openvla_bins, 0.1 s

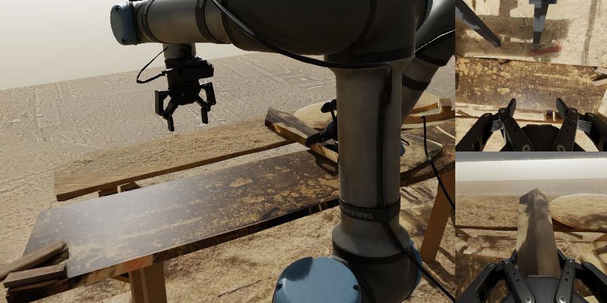R 316 -36 1414, -38 28 88, 86 -24 44, 81. L -97 -60 987, 7 93 36, -87 24 -43, 88. Camera 654, 0 -88 -47

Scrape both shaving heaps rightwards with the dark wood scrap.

144 124 135 128 128 128 117 128 128 128 128 128 128 255
